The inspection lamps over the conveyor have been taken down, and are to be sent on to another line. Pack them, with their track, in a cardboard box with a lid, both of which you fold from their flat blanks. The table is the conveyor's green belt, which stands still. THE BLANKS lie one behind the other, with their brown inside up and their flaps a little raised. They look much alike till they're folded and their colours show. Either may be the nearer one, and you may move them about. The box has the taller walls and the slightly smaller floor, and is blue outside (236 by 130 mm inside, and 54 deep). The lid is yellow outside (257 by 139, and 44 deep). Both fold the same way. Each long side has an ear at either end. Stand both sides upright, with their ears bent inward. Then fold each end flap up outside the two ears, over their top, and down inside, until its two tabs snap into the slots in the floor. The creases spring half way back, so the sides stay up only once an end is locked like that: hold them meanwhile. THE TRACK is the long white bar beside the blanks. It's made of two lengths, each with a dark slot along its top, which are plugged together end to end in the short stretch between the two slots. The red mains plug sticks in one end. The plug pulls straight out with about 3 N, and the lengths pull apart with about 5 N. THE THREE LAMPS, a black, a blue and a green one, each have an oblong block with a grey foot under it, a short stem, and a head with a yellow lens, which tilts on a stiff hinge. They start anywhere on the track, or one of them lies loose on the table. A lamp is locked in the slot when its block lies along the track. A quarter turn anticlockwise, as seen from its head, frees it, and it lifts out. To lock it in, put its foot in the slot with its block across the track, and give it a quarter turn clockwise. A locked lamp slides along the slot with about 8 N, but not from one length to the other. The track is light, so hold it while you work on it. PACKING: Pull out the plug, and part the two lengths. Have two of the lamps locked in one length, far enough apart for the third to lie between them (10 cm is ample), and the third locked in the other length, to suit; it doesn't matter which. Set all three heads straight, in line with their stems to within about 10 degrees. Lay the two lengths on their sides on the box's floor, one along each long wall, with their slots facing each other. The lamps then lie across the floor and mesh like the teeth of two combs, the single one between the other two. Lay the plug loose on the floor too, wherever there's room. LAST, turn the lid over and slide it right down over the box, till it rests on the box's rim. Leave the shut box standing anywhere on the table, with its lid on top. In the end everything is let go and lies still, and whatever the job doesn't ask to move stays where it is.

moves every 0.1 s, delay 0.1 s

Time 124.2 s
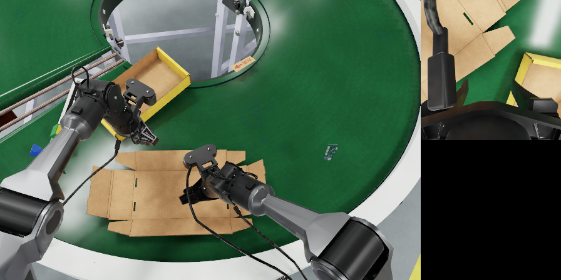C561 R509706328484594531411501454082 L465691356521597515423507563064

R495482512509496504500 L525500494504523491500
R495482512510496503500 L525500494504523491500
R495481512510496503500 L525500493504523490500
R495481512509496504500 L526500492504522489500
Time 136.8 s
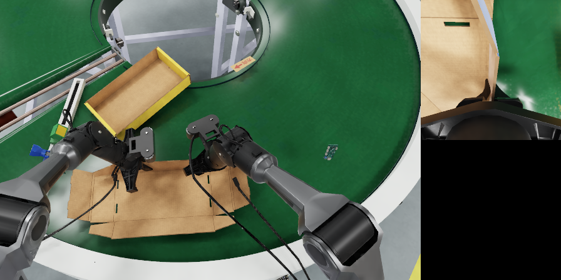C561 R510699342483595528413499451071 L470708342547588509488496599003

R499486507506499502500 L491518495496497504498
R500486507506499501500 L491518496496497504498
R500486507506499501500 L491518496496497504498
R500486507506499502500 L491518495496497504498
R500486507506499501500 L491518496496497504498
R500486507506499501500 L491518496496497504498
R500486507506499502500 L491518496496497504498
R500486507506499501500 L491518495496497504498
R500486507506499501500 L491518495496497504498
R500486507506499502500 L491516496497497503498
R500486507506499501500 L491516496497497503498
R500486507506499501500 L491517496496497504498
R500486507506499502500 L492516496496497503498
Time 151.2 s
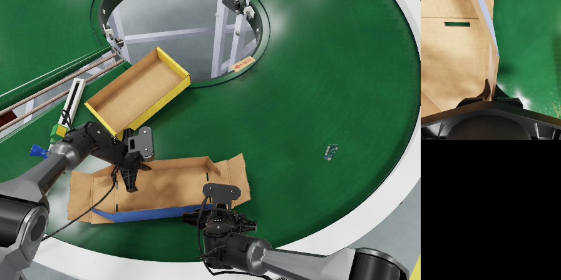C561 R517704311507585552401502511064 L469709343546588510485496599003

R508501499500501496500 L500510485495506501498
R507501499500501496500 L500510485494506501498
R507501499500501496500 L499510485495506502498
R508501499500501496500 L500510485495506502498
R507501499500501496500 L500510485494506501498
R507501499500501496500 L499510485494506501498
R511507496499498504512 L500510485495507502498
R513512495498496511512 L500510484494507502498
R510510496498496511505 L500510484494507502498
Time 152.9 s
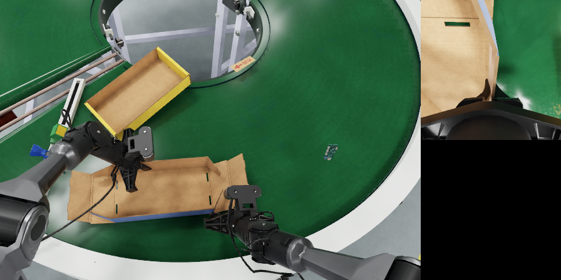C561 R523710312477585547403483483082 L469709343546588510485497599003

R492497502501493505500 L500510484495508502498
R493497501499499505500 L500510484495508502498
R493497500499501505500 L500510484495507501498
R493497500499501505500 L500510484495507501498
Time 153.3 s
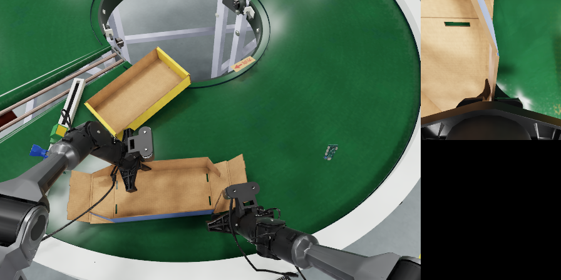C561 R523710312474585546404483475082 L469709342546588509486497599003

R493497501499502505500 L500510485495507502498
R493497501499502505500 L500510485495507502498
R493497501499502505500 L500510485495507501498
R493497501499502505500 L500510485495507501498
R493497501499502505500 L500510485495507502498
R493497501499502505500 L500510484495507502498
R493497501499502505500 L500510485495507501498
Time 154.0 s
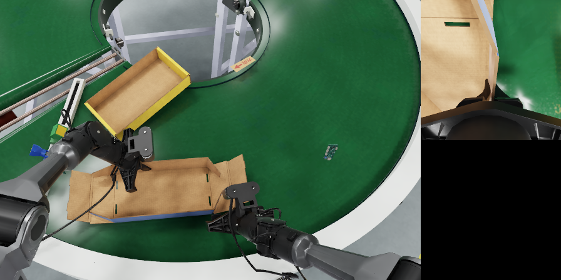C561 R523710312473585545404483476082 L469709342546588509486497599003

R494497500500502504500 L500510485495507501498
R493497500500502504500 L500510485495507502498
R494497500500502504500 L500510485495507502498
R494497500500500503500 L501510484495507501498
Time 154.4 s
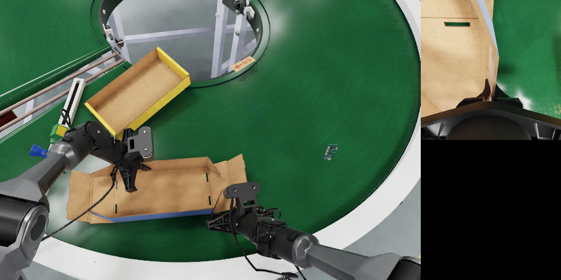C561 R523710312473585546404482478082 L469709343546588510486497599003

R494498500500500503500 L501510484495507501498
R494498500 L500510484495507502498
R484488503503497503488 L501510485495507501498
R474478506506495503488 L501509486495506501498
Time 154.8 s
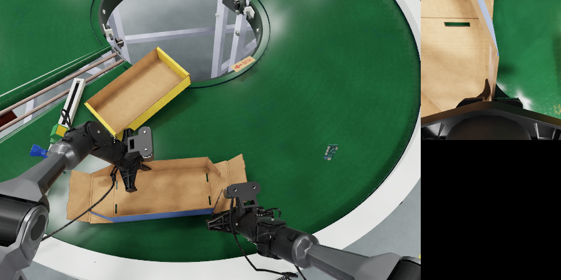C561 R522710312473585546404482477077 L469709343546588509486497599003

R472476506507492499483 L501509486495505501498
R474477506507491495488 L502509487495505501498
R476481504507489492484 L503508488495504500498
R475483503507487491489 L504508488495503500498
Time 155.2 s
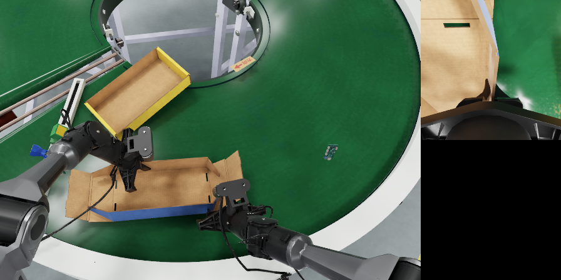C561 R516704313474583549406488469054 L469709343546588509486497599003

R473486503508482496500 L505508487495503500498
R472487504509478501500 L507507486494503499498
R475489503507481503500 L507507486494503499498
R476489503507481504500 L508507485494503499498
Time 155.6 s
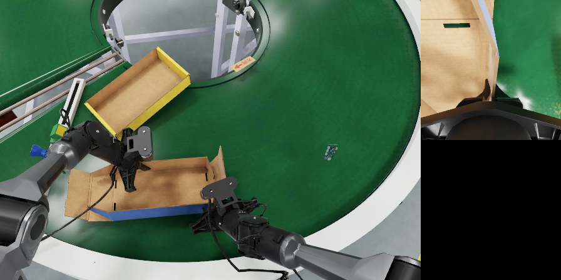C561 R512702314469581549412495453050 L469709343546588509486497599003

R478490503507482504500 L509507484493503499498
R478489503507482505500 L509507484493503498498
R481490501505486505500 L509507484493503498498
R481490501506486505500 L510507483493503499498
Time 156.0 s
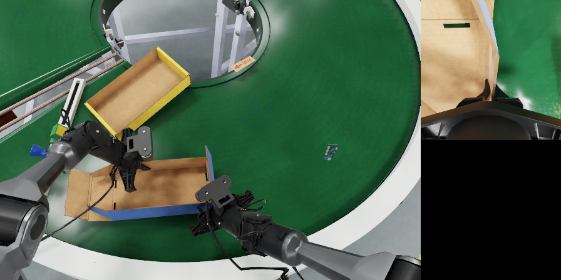C561 R510701315462579548419498441050 L469709343546588509486497599003

R480488502507486505500 L510507483493503498498
R479487503507485506500 L510507482492503498498
R478486503507485506500 L510507482492503498498
R479487501506488505500 L511507482492503498498
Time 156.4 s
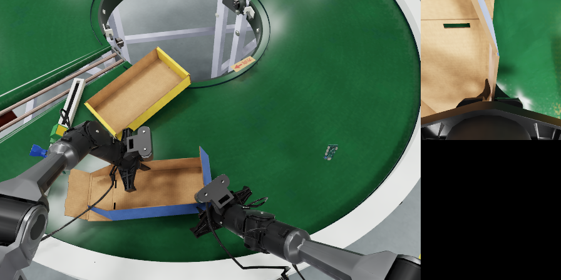C561 R509701316459577548424500435050 L469709343546588510485497599003

R479487500504491506500 L511507481493504498498
R479487500503492507500 L511507481493504498498
R479487500503493507500 L511507481492504498498
R479487499503493507500 L511507481493504498498
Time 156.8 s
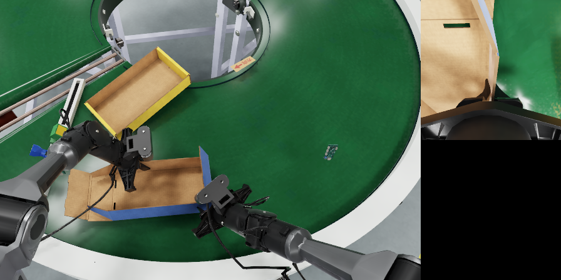C561 R509701316458577548426501433050 L469709343546588510485497599003

R479487500503493507500 L511507481493504498498
R479487500503494507500 L511507481492504498498
R479487500503494507500 L511507481492504498498
R479486500503494508500 L511507481493504498498
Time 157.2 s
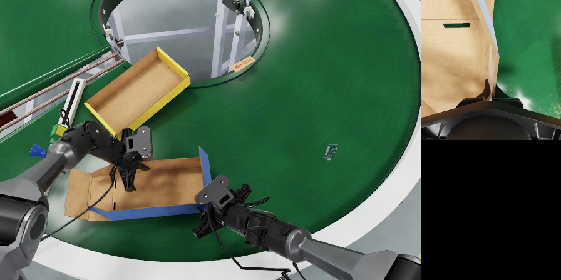C561 R509702316458578547427502432050 L469709343546588509485497599003

R479486500503494508500 L511507481493504498498
R479486500503494508500 L511507481492504498498
R478486500503495508500 L511507482493504498498
R479486500503495508500 L511507481493504498498
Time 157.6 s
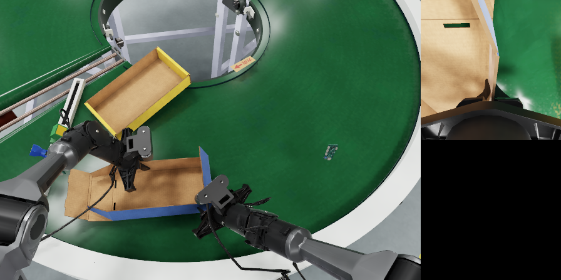C561 R509702315458578547427501432050 L469709343546588509485497599003

R486492500505493499500 L510507482493504499498
R492496500506492491500 L509508482493504499498
R493494501508491484508 L509508482493504499498
R493492503509491480508 L508508483493504499498
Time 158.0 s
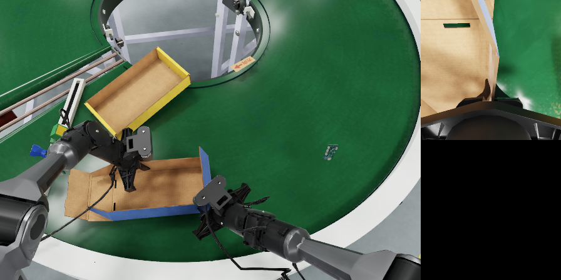C561 R510702315463580548431511429053 L469709343546588509486497599003

R494491504508492478506 L507508485494504500498
R496491504508492477500 L507507487495503500498
R496490503508491476500 L506507488495502499498
R495490503508490476500 L506507490495502500498
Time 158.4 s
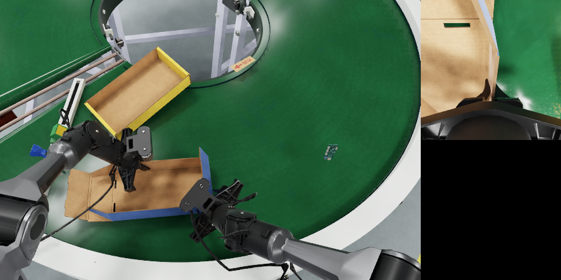C561 R510701316481584551440532427059 L469709343546588509486497599003

R490491503508484478500 L506507490495502500498
R486491503507480480500 L506507490495501499498
R485491503506482487500 L506507490495501499498
R481491503504480490500 L507507490496501499498
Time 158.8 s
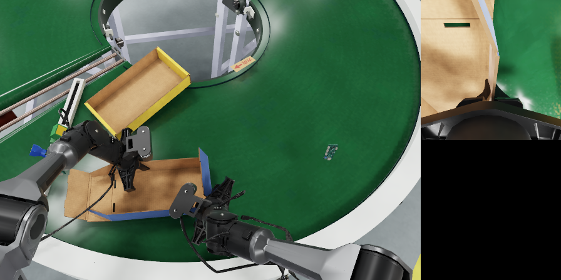C561 R511701316495585553458546422060 L468709343546588509486497599003

R477491502503477491500 L508507489496501499498
R477491501503478492500 L508507489495501500498
R476493501500476493492 L509507490495501500498
R474494500497474492492 L509507490496500499498
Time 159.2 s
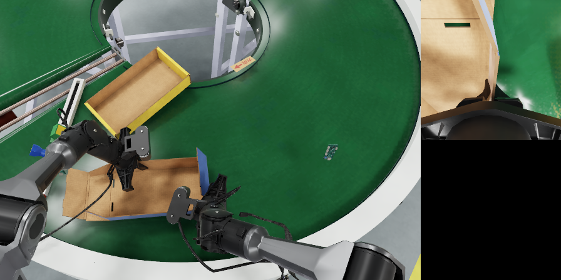C561 R512701317499586551474549417057 L467709343545589510486496599003

R472496499495472491491 L509507491496500499498
R471497498494471491494 L510507492496500499498
R472496499497477497500 L512507490495499498498
R473496499500483501500 L513506489494499498498
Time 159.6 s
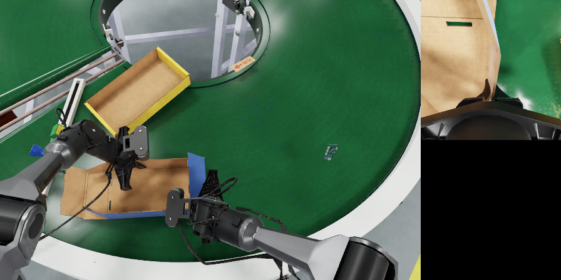C561 R512701317503591542497542409048 L466709344545589511487494599003

R472497498502488505500 L513506489495499498498
R472497498502490506500 L513506489495499498498
R472498498502490506500 L513507489494499498498
R473498498502490506500 L513507489494499498498
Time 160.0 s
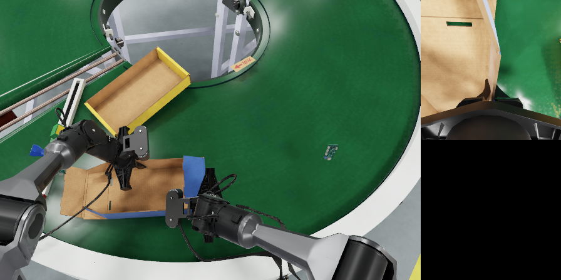C561 R510701317501591542501542409048 L466709344545589511487494599003

R478499497502492505500 L513506489495499498498
R489499497501496502500 L513506489495499498498
R497499497 L513507489494499498498
R500500497 L513507489494499498498
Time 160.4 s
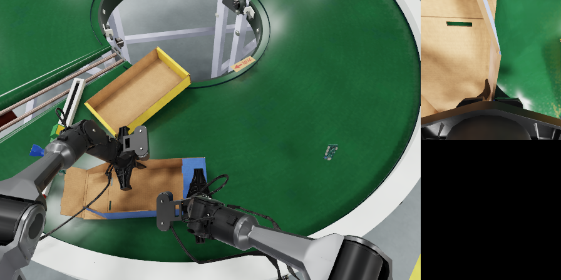C561 R504701317493590543504543410048 L466709344545589511487494599003

R500500497 L513506489495499498498
R501500497 L513506489495499498498
R503502494495495495508 L512506491495499498498
R505503492490492491508 L511506493496498498498
R505504489486488489512 L511506494496497498498
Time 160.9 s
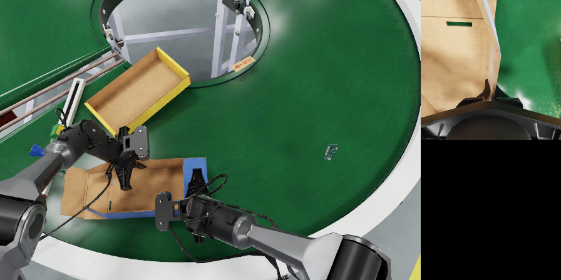C561 R503701316493592539508540409055 L466709344545589511487494599003

R506504487483487488509 L510506496497497498498
R508505487485484488509 L509506496497497499498
R511506488488482488505 L509506497497497499498
R515507490492480489506 L509506497497497499498
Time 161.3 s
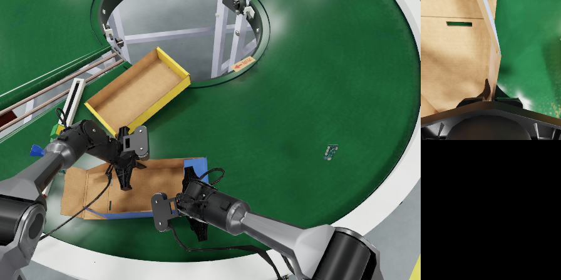C561 R503702315497597525527525407068 L466709344545589511487494599003

R518507492495479489500 L508506496497498499498
R520508493496479489505 L508506496497498499498
R521509492497479489500 L507506496497498499498
R520507494498478490500 L507507496497498499498
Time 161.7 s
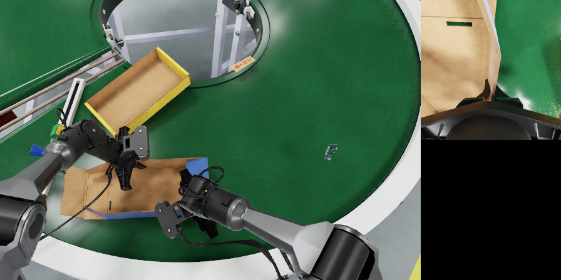C561 R506704315500597523550520416074 L466709344545589511487494599003

R519505496499478490500 L507507496497498500498
R518503498501478490500 L507507496
R518503499502478489500 L507507496497498499498
R517502500503479489500 L507507496497498499498
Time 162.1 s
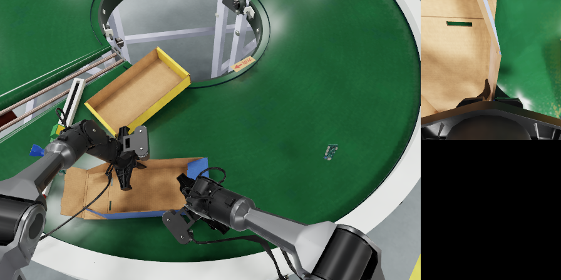C561 R508705316500597525570518431074 L466709344545589511487494599003

R517502501503479489500 L507507496498498500498
R517501502503478489500 L507507496497498500498
R517501502503478489500 L507507496497498499498
R516501503503478489496 L507507496497498499498
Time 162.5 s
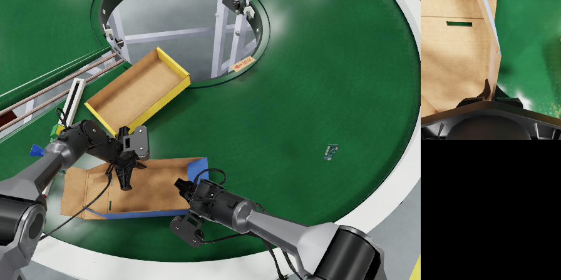C561 R509705318500596529586515450074 L466709344545589511487494599003

R514500504504479489500 L507507496498498499498
R512499505504479488491 L507507496498498499498
R511498506504479487493 L507507496497498500498
R511498506503479487491 L507507496497498499498
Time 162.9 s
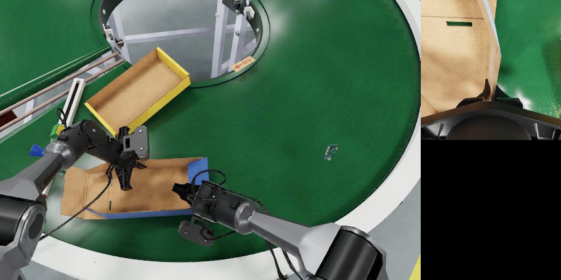C561 R509704321499594534596511473065 L466709344545589511487494599003

R510498506503479487494 L507507496497498499498
R510498506503479486491 L507507496
R510498507504479486493 L507507496498498499498
R506500507503484488483 L508506497498498499498
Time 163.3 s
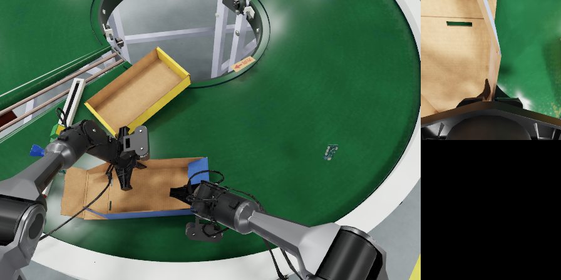C561 R508703323498592539600504496053 L466709344544589511486495599003

R502502507502488491485 L508506497497498499498
R504507505501493493487 L508506496497498499498
R507510504501496494493 L508506496497498499498
R508509503501498495500 L508506496497498499498
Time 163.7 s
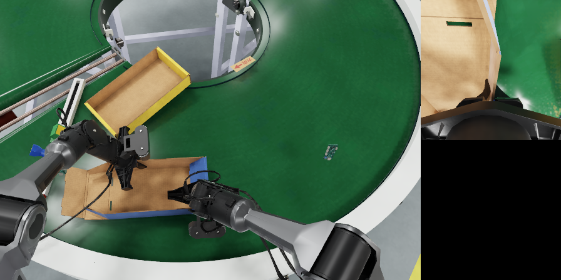C561 R507705325498592540600499505033 L466709344544589511486495599003

R508508503501499496491 L507506496497498499498
R509509502501499497491 L508506496497498499498
R509509502501499497500 L508506496497498499498
R508508501 L508506496497498499498
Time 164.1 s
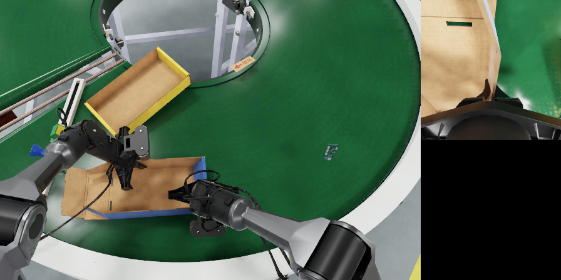C561 R507707327498591541600499506025 L466709344544589511486495599003

R508505500500499497500 L508506496497498499498
R508504498500499497500 L508506496497498499498
R507503498500499497476 L508506496497498499498
R507502498500500497476 L508506496497498499498
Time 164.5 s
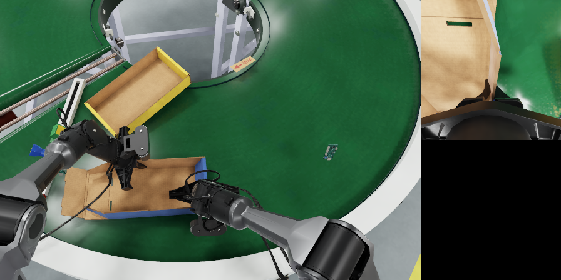C561 R509708328500591541600498506011 L466709344544589511486495599003

R503501497500499498490 L508506496497498499498
R500501497500499499493 L508506496497498499498
R500501497501499499493 L508506496497498499498
R500501497501499499493 L508506496497498499498
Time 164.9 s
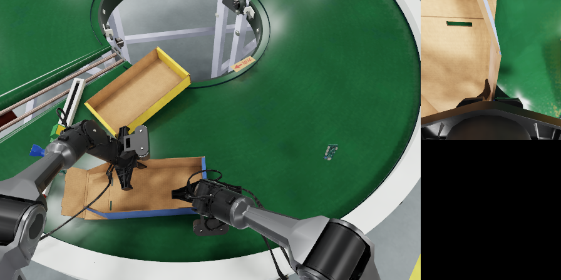C561 R509708328500591541600497507009 L466709344544589511486495599003

R501500497501499495493 L508506496497498499498
R501500497501500491493 L508506496497498499498
R502499498501500488493 L508506496497498499498
R502498498501500486492 L508506496497498499498
R502498498501499489492 L508506496497498499498
R503499498501498492491 L509506495497499499498
